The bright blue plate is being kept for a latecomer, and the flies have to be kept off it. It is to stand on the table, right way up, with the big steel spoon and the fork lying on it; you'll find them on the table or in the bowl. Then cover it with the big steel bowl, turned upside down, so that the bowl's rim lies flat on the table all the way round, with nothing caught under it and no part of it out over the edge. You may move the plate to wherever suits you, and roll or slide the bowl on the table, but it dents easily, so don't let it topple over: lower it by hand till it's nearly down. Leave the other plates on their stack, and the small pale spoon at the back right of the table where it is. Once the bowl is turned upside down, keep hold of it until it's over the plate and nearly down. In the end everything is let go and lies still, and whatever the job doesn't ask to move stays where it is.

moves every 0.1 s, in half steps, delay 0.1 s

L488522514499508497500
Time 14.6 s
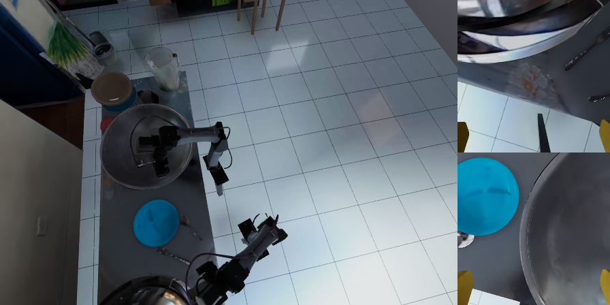C567 R409747338456587478454499589093 L473749214459588477451500587093

L475544529498516495500
L467560543496526494500
L464552546492530499500
L464540539488530504493
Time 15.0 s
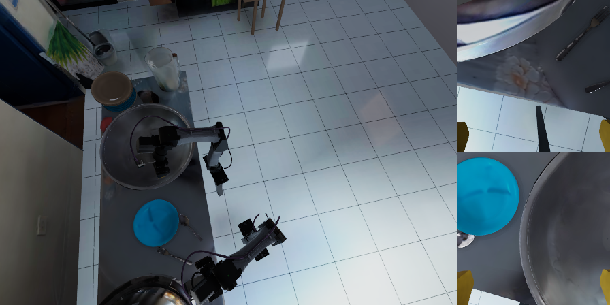C567 R409747338456587478454499589093 L470759220463592485460498592093

L461538536485530505493
L460542533486530503488
L457546532488528504491
L456546529488526504488
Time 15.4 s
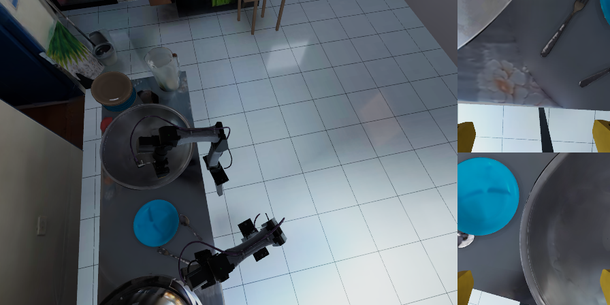C567 R409747338456587478454499589093 L465770228463593490475500597081

L454548529488524504492
L451552530488522502489
L449556529489522500493
L448562526489522500489
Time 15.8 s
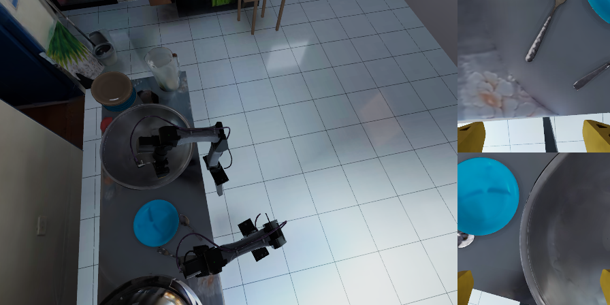C567 R409747338456587478454499589093 L459779235463593493488503599066

L448564526489522500492
L446562526489524500487
L443560524489526500491
L437560517489530500486
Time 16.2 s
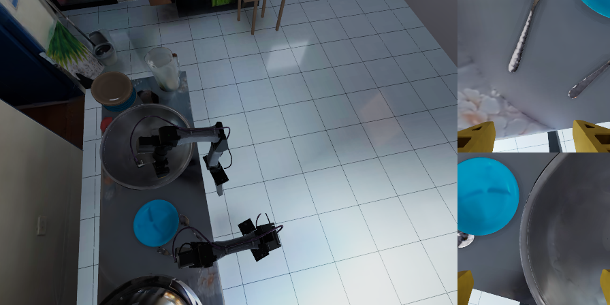C567 R409747338456587478454499589093 L453790241466594496500505600051

L433560511489534500490
L451538504490526503495
L450528495492528503500
L448518490493530506500
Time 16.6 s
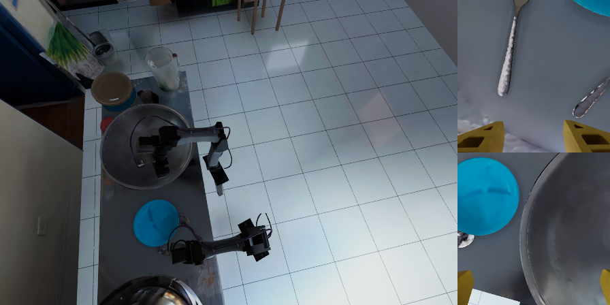C567 R409747338456587478454499589093 L445800243468595497513507599039

L445522486494530504500
L452508491496524505500
L453494487498520510500
L457488484500516511500
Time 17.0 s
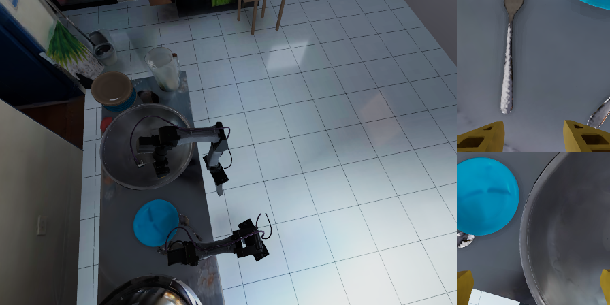C567 R409747338456587478454499589093 L441805242470595498525510596039

L459492483501516509500
L465496486501514507500
L468496489501514507500
L467496491501512507500
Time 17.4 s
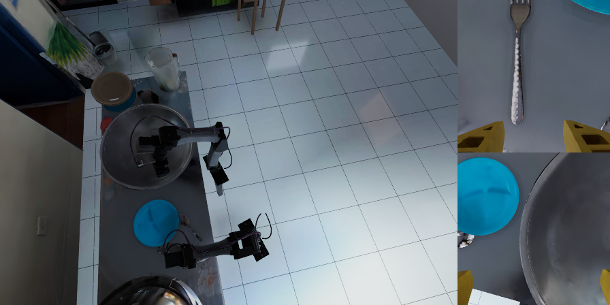C567 R409747338456587478454499589093 L438806240468595499530511595039

L465494490503512508500
L467494491503512508500
L473492493504510506500
L478490495502508505500
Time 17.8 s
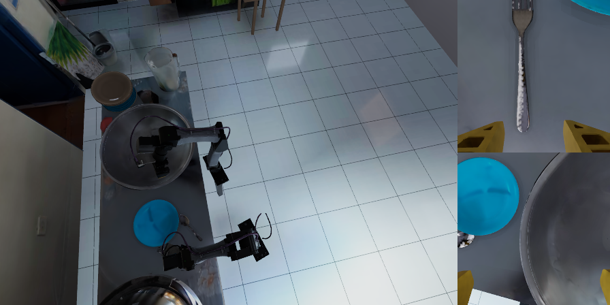C567 R409747338456587478454499589093 L435808239468595500534511594039

L479488498502506505500
L481488499502504505500
L483488499502504505500
L483488499502504505500
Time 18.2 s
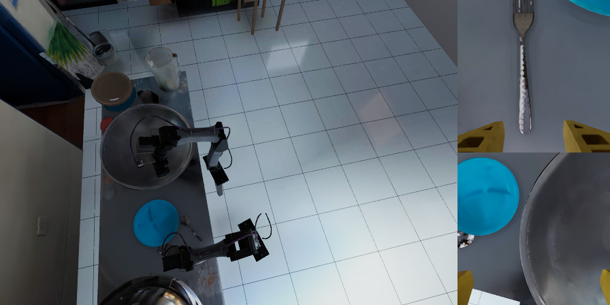C567 R409747338456587478454499589093 L435807238468595500535512593039

L487492499
L492496499
hold
hold
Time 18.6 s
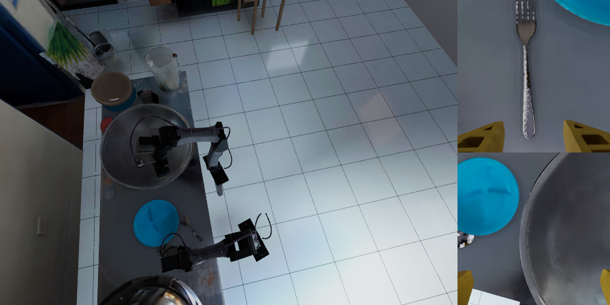C567 R409747338456587478454499589093 L433806238466594502536511593039

hold
hold
L482514497
L464530492
L453548489
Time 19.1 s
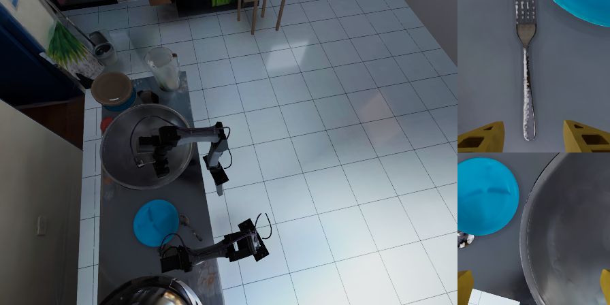C567 R409747338456587478454499589093 L431807238466594502536511592039

L454556492
L464554494
L472548495
L479530498
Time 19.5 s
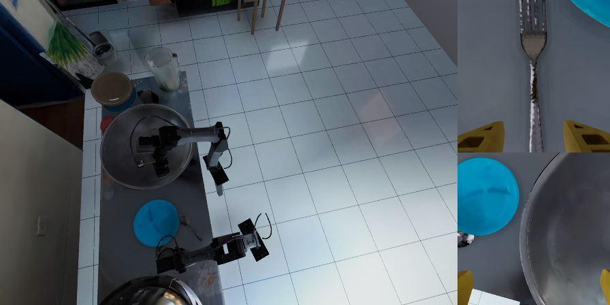C567 R409747338456587478454499589093 L426817236468595503537510593039

L487526499
L495530502
L501528503
L508534506
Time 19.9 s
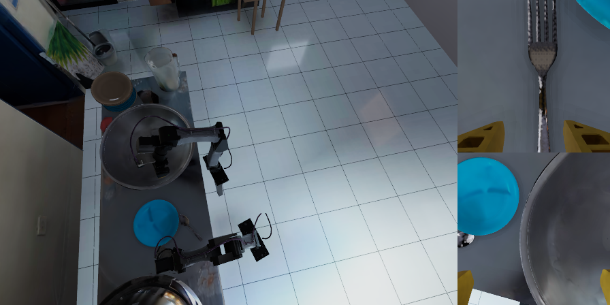C567 R409747338456587478454499589093 L422820236464593502536512592039

L513538505
L517536507
L519538508502498494500
L520536508502498494500
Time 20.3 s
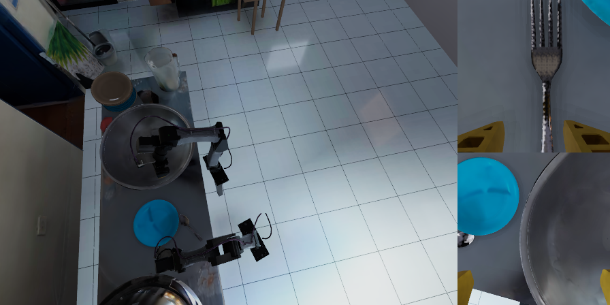C567 R409747338456587478454499589093 L421822235463593501536513592039

L519538508502498494500
L519538508503498493500
L520538508503498493500
L520536508503498493500
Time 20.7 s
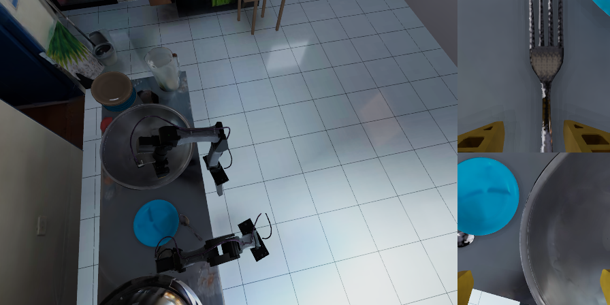C567 R409747338456587478454499589093 L421824235463593502536513592039

L520530508502498494500
L520526508502498494500
L522524509502498494500
L522524509503498493500
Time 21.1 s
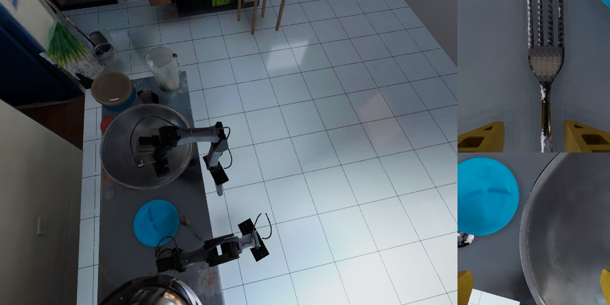C567 R409747338456587478454499589093 L421825235463593502536513592039

L522522509503498493500
L519518508502498494500
L511512505
L511510505
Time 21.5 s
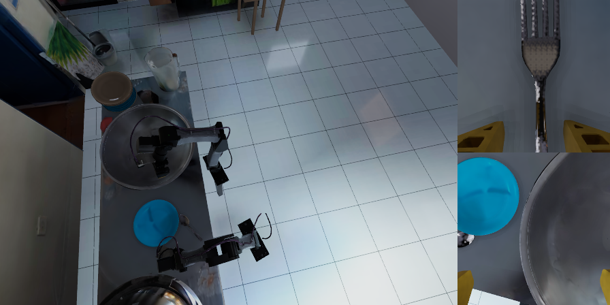C567 R409747338456587478454499589093 L422827236464593502536512592039

L511510505
L511510505
L511510505
L512510503
L512510503
L512510503
L511510505
L512510503
L512510503500500494460
L512510503500500494460
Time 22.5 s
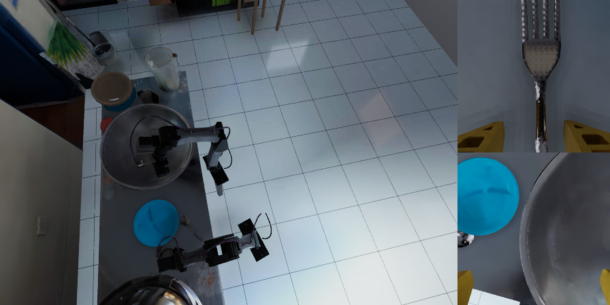C567 R409747338456587478454499589093 L422827236463593502536512593028

L510508502500500496483
L509506499500498496492
L509506499500498496492
L509506499500498496492
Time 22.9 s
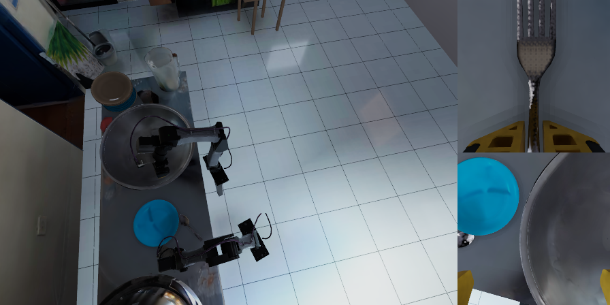C567 R409747338456587478454499589093 L423827236464593503536511593008

L501492498
L495478496
L488456502
L484434507
L473414519
L457396532495500507492
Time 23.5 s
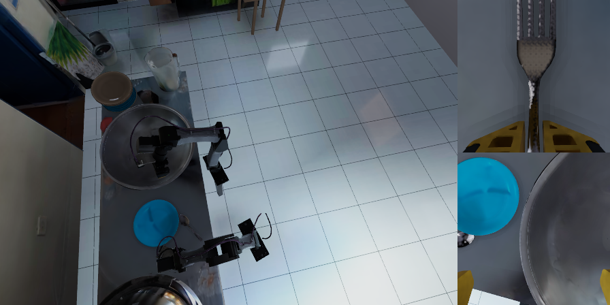C567 R409747338456587478454499589093 L424825237469595504536508593008

L459406526495500511492
L467422512495500511492
L474436500497500514492
L470436494496500516492
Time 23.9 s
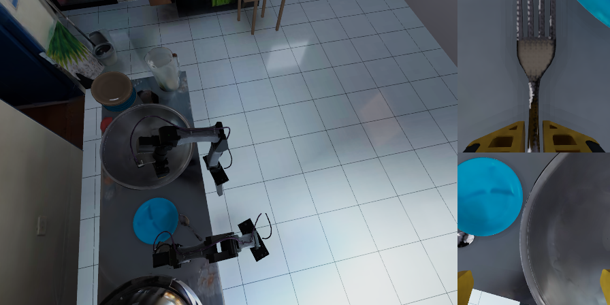C567 R409747338456587478454499589093 L423821241473596504537507593008

L464434494496500520492
L462434493496500520492
L464438494496500520492
L472448495496500516492
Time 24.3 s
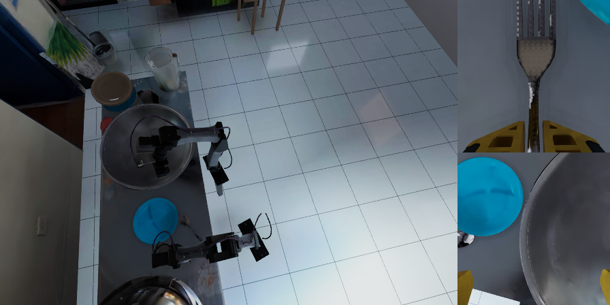C567 R409747338456587478454499589093 L422819241472596503536508593008

L484466498498500510492
L496490500
L504510502
L506516502
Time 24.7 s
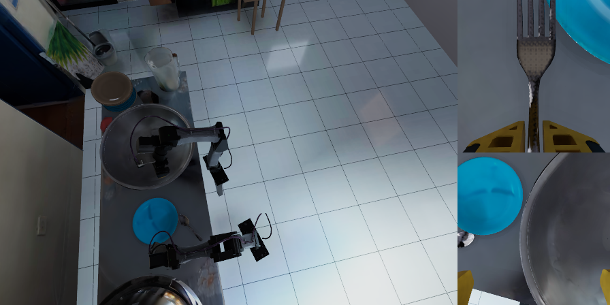C567 R409747338456587478454499589093 L418811240464593502536512593008

L506516502
L506514502
L506514502
L506514502
L506514502
L506514502
L506514500
L490506520501502498492
L471498540501506498492
L455498557501510498492
L442494563500510500492
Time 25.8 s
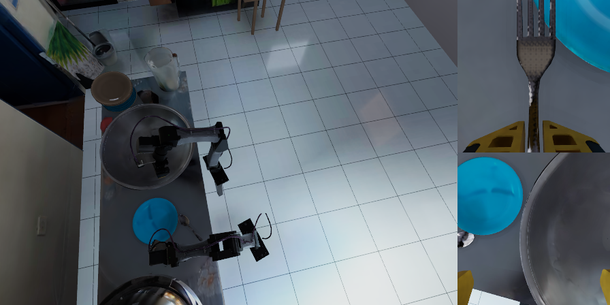C567 R409747338456587478454499589093 L416812244466594503538511592008

L443498559500508500492
L449506557501508498492
L449514555499506497492
L451518556499506497492
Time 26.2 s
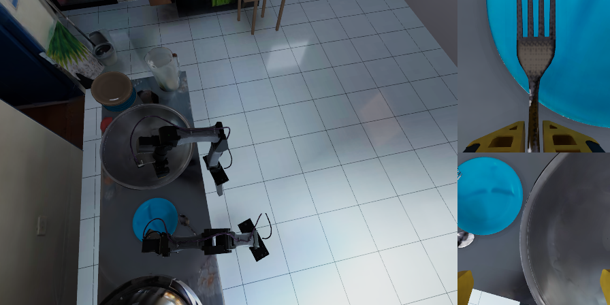C567 R409747338456587478454499589093 L407813256465594506544510589008

L449514557499506497492
L449510555498508499492
L447506556500508500492
L451508556498508499492
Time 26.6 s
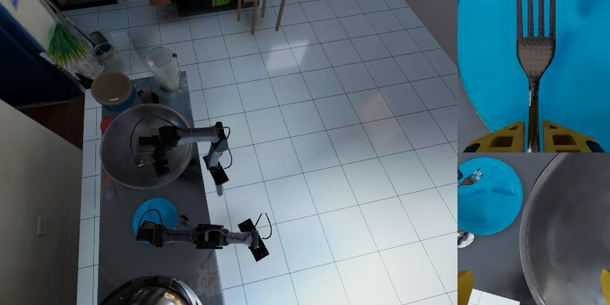C567 R409747338456587478454499589093 L399816266466594508549510586008

L456516554499508497492
L464526550499508497492
L478538532499504497492
L488546519
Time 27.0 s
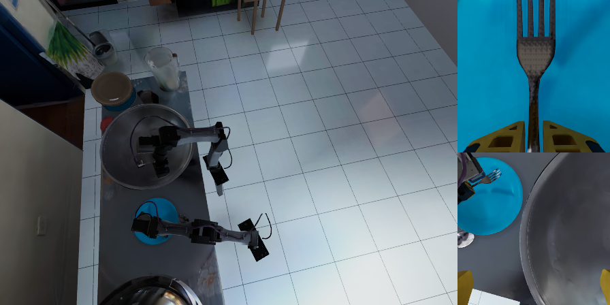C567 R409747338456587478454499589093 L392818276466593510554511584008

L492532503
L488516497
L486508497498500504522
L488506497499500502522
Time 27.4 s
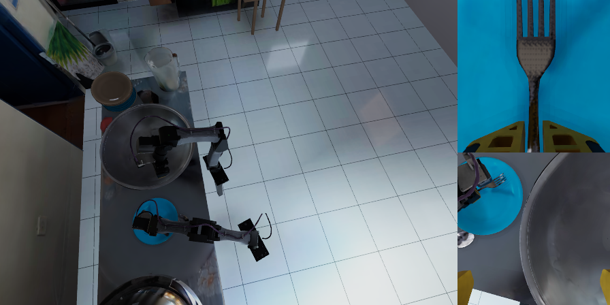C567 R409747338456587478454499589093 L392822278468594510554510583010

L488506497499500502517
L488506497
L488504497
L488498497
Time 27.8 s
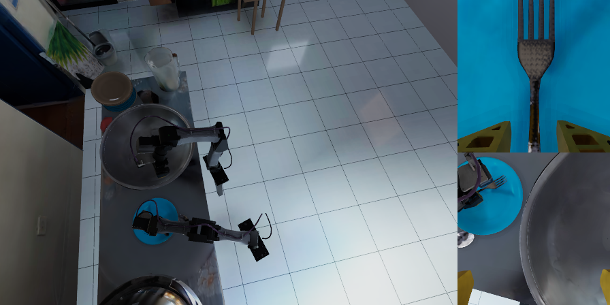C567 R409747338456587478454499589093 L392824278469594510554510583029

L491494496
L494494498
L514470493500502500500
L532442489501506498500
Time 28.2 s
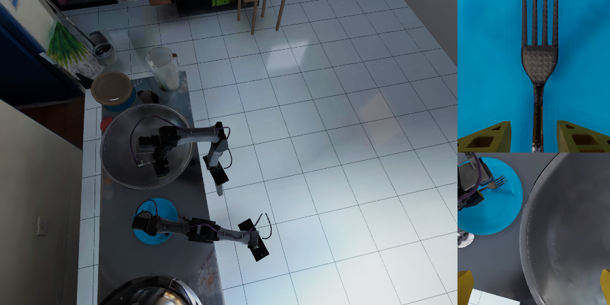C567 R409747338456587478454499589093 L391823278468594510554510583029

L558434485503508497500
L583426482504512495500
L597424479506512496500
L594430482509514499500
L596444487511514500500
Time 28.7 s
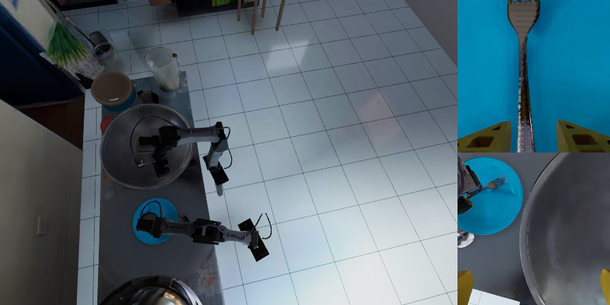C567 R409747338456587478454499589093 L402818275472596509557509582029

L593454490510516502500
L589454493512516503505
L587450494511514505505
L585444492512514507505
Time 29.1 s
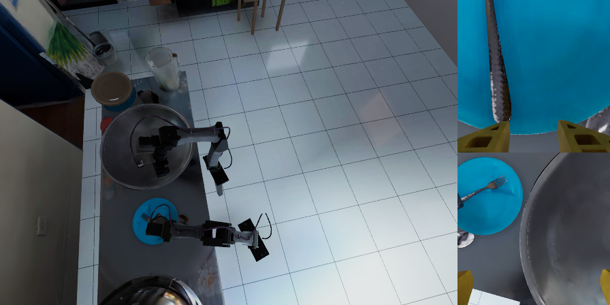C567 R409747338456587478454499589093 L417815272476596512560505580032

L587444493512514507500
L588446491513514505500
L590450491511514505500
L568464498512514503500
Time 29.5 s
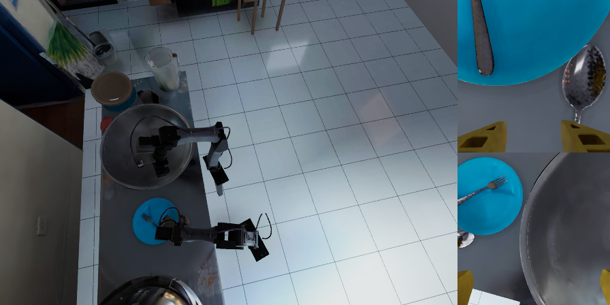C567 R409747338456587478454499589093 L429809269475596515563505577036

L568472502511514500500
L570480503512514498500
L579484502510512496500
L566480503510510497500
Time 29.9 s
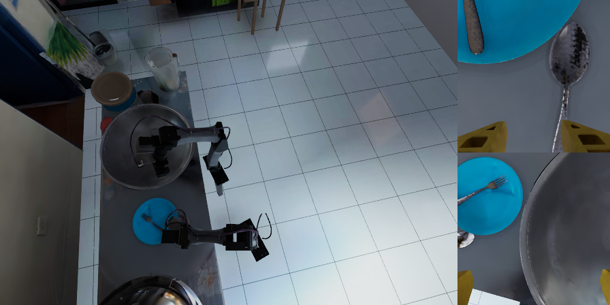C567 R409747338456587478454499589093 L436807267474595517566504575036

L558484506510510497500
L555492509510510496500
L557498508510510496500
L553498509510508496500
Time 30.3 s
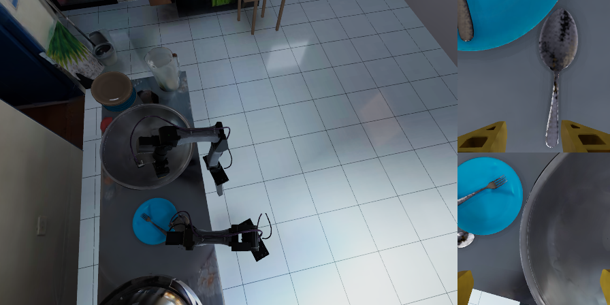C567 R409747338456587478454499589093 L441806267475595518568504574036

L550494510510508497500
L546492510512508498500
L546494508511508500500
L542492509511508500500
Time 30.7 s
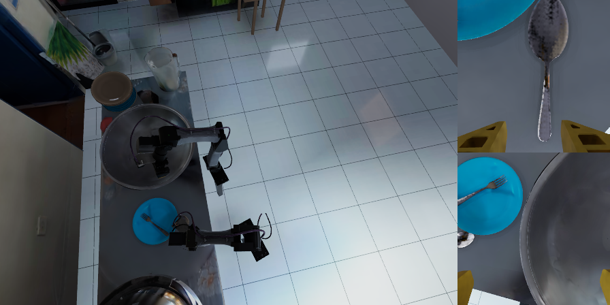C567 R409747338456587478454499589093 L445807266477595520569502573036

L535490510509506499500
L526488511508506501500
L524488510508506501500
L524488510508506501500
L524488510508506501500
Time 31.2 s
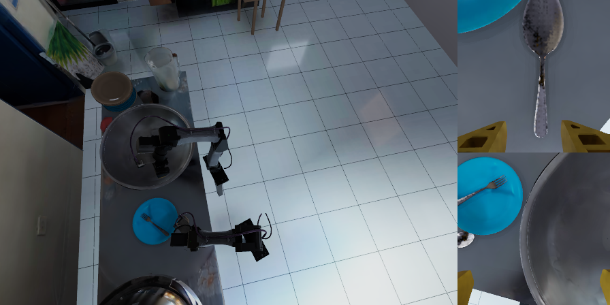C567 R409747338456587478454499589093 L446808266477595520569501572036

L520490508508504501500
L515496506507502499500
L511502505
L509504504
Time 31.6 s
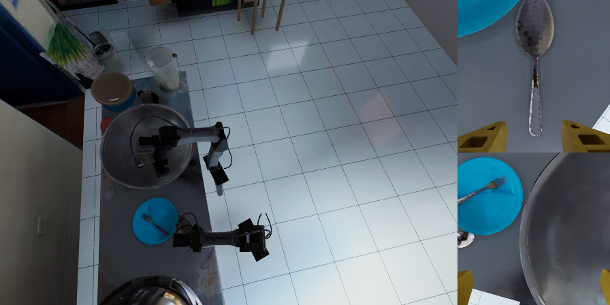C567 R409747338456587478454499589093 L448806267476594524571500571036

L506504500
L504504500
hold
hold
